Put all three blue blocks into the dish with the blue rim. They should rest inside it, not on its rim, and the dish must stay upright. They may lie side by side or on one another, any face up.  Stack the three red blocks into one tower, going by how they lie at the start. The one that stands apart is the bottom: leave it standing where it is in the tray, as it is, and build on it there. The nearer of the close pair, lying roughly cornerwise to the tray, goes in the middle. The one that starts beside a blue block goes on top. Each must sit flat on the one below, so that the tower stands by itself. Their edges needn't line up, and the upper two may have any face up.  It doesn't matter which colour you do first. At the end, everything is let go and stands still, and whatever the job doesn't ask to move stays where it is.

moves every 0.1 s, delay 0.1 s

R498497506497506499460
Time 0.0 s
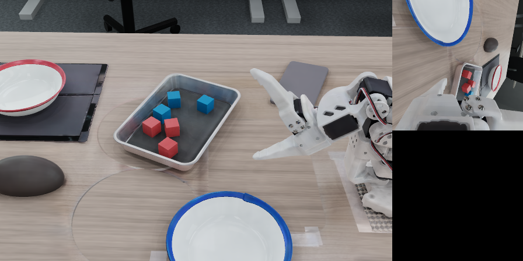C542 R512605357421561503561579494114

R496495510494510497460
R496496511492512495460
R497498511491513494460
R497499511491513494460
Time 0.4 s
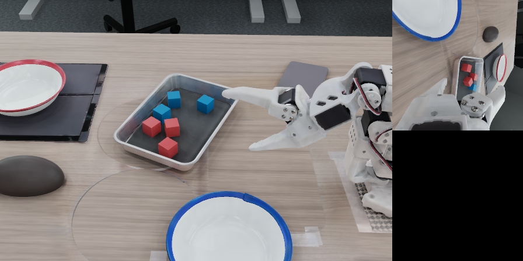C542 R511603362425565509562574474058

R496500510491512495469
R496500510491513495485
R497500511492513495495
R496500511492513496500
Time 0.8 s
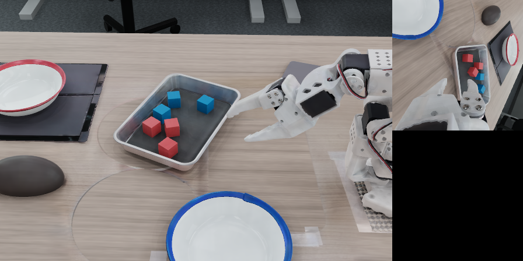C542 R509603366431572514559565452027

R496501511491513496500
R497502510491513494500
R498503510491513494500
R498503510491513494500
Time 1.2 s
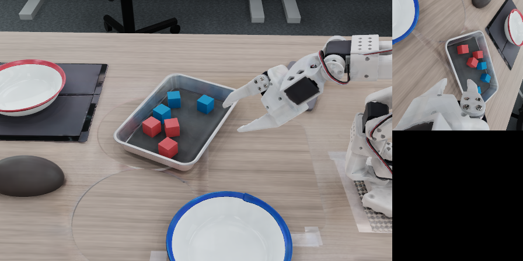C542 R508603370437576517550556434027

R498503511491514494500
R498503511492514495500
R498503510492514495500
R497503510491514494500
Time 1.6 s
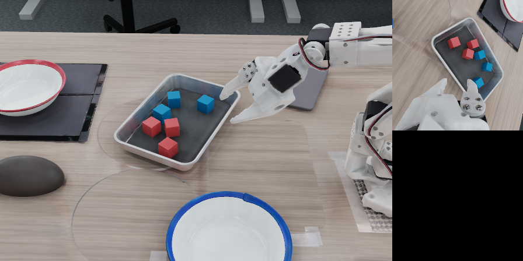C542 R506603375444581519536545418027

R497503510492514494500
R498504510492514495500
R498504511492514495500
R498504511492514495500
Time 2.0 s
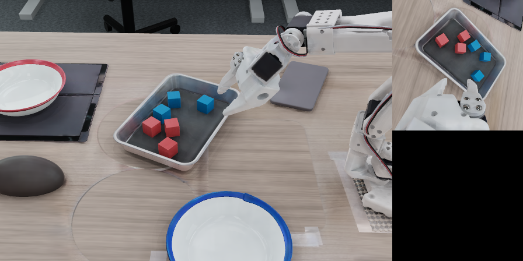C542 R505604380452585520519532407027

R497504510492514495500
R497504510492515495500
R497504510492514495500
R498504511492515495500
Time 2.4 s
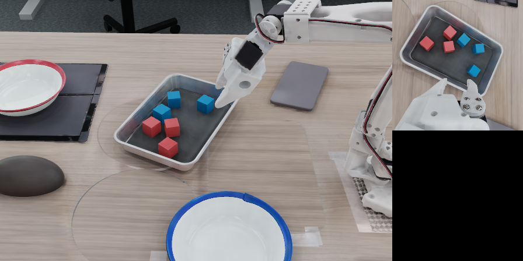C542 R504605385460590519498520402027

R498504510493515495500
R497504510493515495500
R497505510493514495500
R497505511493515495500
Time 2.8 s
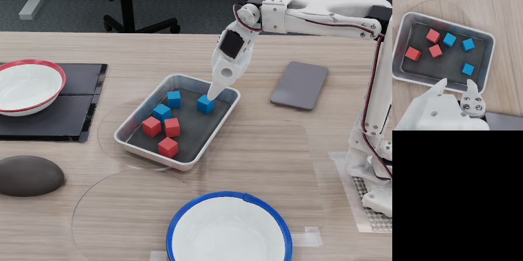C542 R502606389468593517475509404027

R497505511493515495500
R497506510493515495500
R498507510493515495500
R499505506496508496500
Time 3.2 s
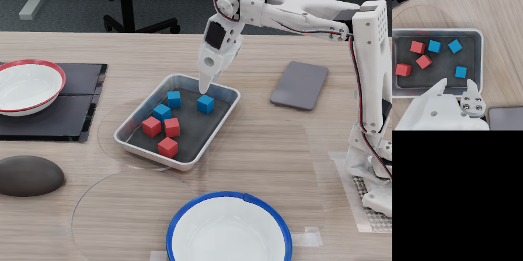C542 R501607395478596514450501413027

R499505505497506497500
R499505505496508496500
R500506505496508496500
R499505503497505497500
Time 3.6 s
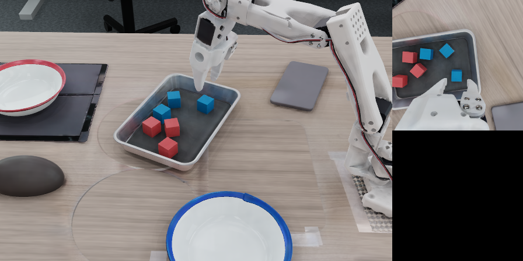C542 R500609397482598512441499419027

R500506501498502497500
R501508500
R501509500
R500506499
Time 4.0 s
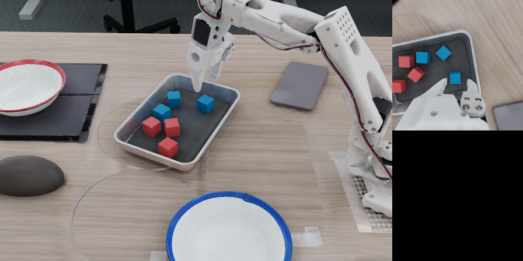C542 R500610398483598511439498421027

R501504499
R501503499
R500502499
R500502499
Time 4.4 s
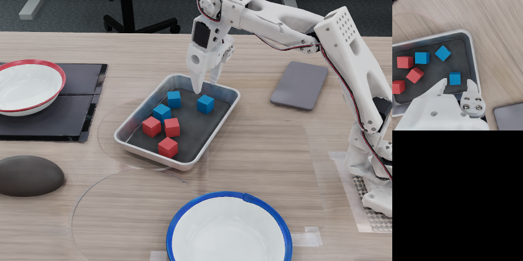C542 R500611398484598511439498421027

R501502499
R500502499
hold
hold
hold
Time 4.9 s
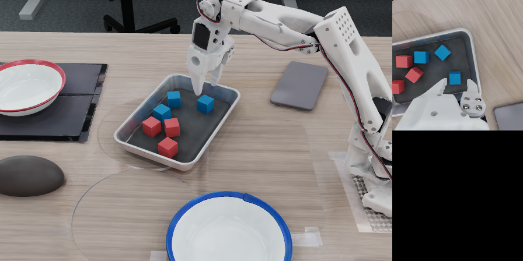C542 R500611398484598510438498421027

hold
R501504500
R501509500
R502511499
R501510500
R501508500499500499500
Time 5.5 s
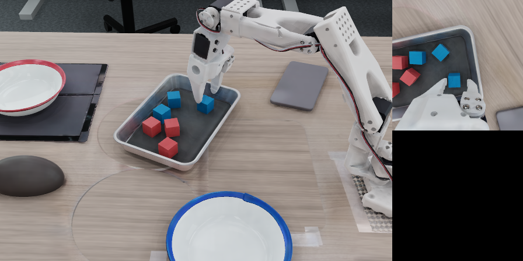C542 R500616398485598510438499421027

R501507499
R501507499
R501507499499500499500
R501506500
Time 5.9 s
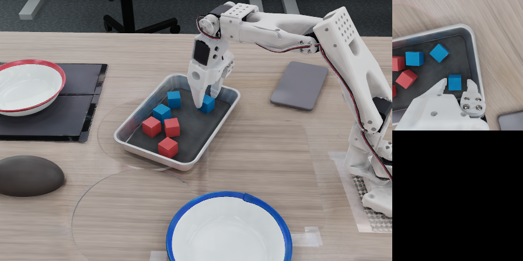C542 R501618398485598510438499421027

R501504500
hold
hold
hold
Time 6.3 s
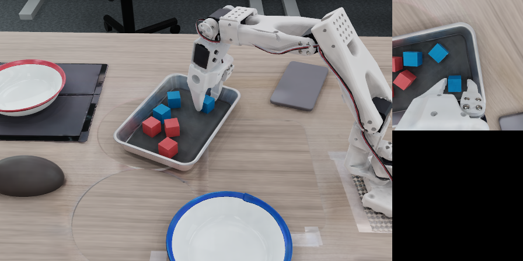C542 R500619398486598510439499421027

hold
R500500500500500500473
R500500500500500500473
R500500500500500500482
R500500500500500500483
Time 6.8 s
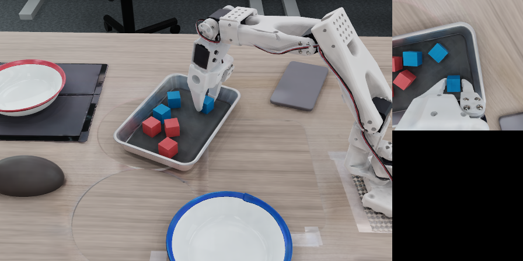C542 R501619398486599510439499421018

R500500500500500500482
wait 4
R500492491500498500490
R501484482499495500490
R500482472500491500490
R497481467501488502490
R499486473500491502490
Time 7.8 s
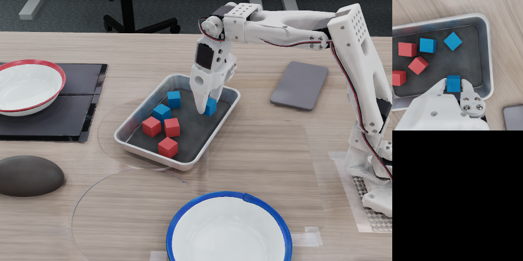C542 R501615390486599507445499416018

R500489472500490502490
R501490467500487501490
R500490468500487501490
R501492468500487500490
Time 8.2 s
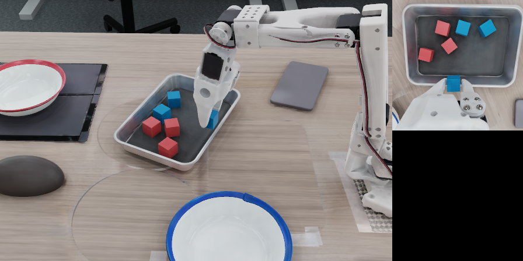C542 R501611378484599505460498409018

R503494465499486499490
R503495472500489499490
R502496473500488500490
R503496467500485500490
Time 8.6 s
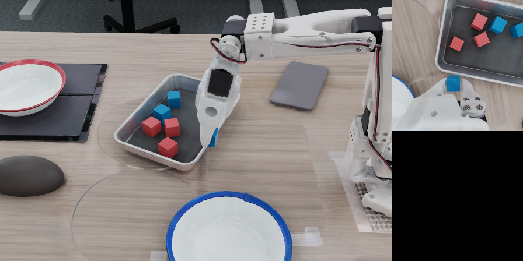C542 R500609366483598502476498403018

R503497475500489500490
R502498475500488500490
R502498468500485499490
R502498476500489499490
